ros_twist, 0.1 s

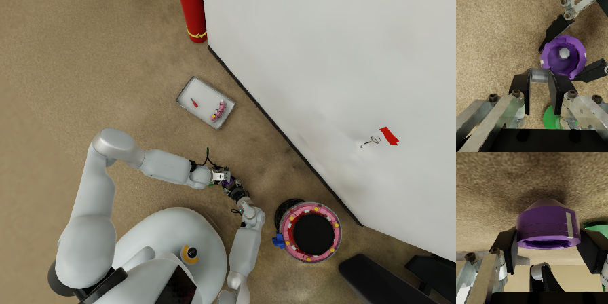R 328 112 24, 4 71 -70, -100 6 0, 58. L 336 142 68, 24 -23 -94, -67 -74 0, 22. Camera 382 164 1267, 4 5 -100, 76 -65 0

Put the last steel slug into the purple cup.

right_twist: {linear: {x: 0.000, y: 0.000, z: 0.000}, angular: {x: 0.00, y: 0.00, z: 0.00}}
right_gripper: {position: 0.045}
left_twist: {linear: {x: -0.010, y: -0.034, z: 0.002}, angular: {x: 0.01, y: -0.08, z: -0.20}}
left_gripper: {position: 0.000}
